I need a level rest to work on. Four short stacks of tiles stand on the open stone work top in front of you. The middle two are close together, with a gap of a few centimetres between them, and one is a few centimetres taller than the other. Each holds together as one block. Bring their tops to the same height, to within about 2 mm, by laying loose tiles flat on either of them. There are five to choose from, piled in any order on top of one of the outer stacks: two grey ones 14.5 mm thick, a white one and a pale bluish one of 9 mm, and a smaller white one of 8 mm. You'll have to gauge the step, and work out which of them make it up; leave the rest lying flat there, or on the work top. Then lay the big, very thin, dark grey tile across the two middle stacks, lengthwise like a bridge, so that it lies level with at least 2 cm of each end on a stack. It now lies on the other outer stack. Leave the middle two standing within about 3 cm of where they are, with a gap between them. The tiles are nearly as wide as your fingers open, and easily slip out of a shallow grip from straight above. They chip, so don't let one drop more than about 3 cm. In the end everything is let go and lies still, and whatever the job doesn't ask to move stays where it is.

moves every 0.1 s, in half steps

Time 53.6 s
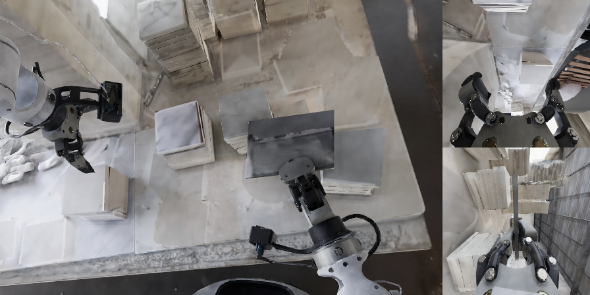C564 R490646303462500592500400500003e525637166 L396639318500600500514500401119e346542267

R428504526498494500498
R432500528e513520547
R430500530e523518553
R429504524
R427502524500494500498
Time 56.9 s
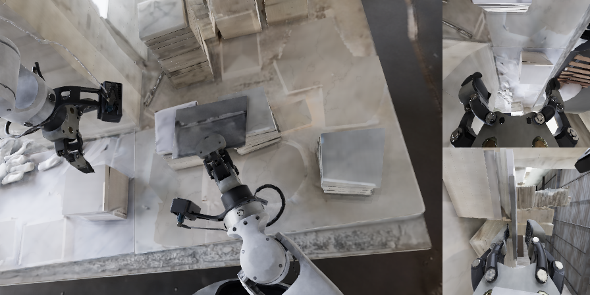C564 R453652319458500591500400500034e531645202 L396639318500600500514500401119e346542267

R502506500
R500502500
hold
R509502478
R518502459
R529502444
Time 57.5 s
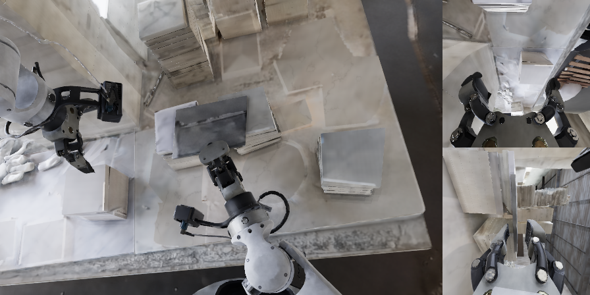C564 R455652314457500591500400500034e535643199 L396639318500600500514500401119e346542267

R531498442e560466473
R522498459e550472493
R526482473
R539458482
R541458486
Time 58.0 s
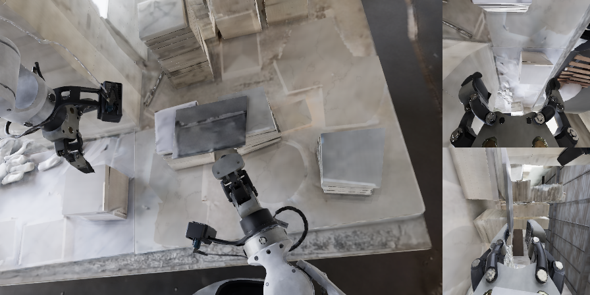C564 R462648306457500590501400500034e545637195 L396639318500600500514500401119e346542267

R533468490
R518484495
R508496496e514490505
hold
hold
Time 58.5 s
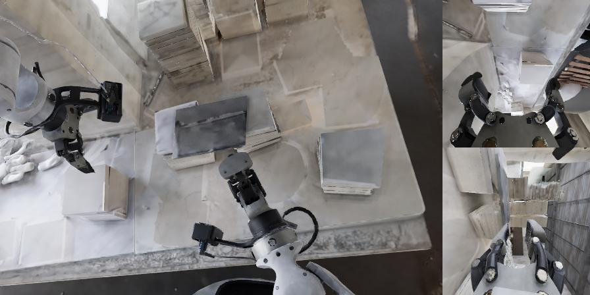C564 R467644305458500591500400500034e550633195 L396639318500600500514500401119e346542267

hold
hold
hold
hold
hold
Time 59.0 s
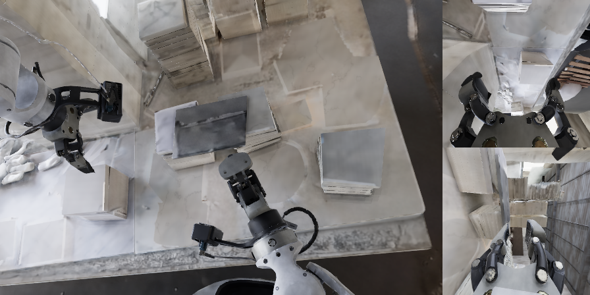C564 R466644305458500591500400500034e550633195 L396639318500600500514500401119e346542267

hold
hold
hold
hold
hold
